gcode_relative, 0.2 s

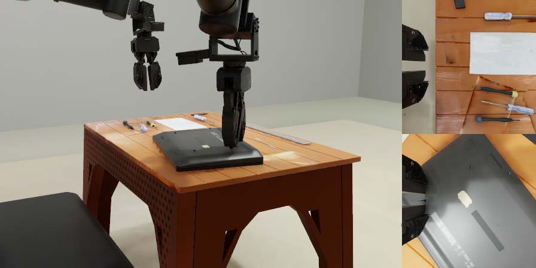R 360 -249 44, 0 0 -100, 76 65 0, 17. L 400 345 101, 0 -15 -99, -100 -1 0, 14. Camera -176 -1091 284, 46 86 -22, 88 -48 -1

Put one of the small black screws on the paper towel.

T1 G91 G1 X0.0 Y0.0 Z0.3 A0.0 B0.0 C0.0 S9.8
T2 G91 G1 X0.0 Y0.0 Z0.0 A0.0 B0.0 C0.0 S14.5
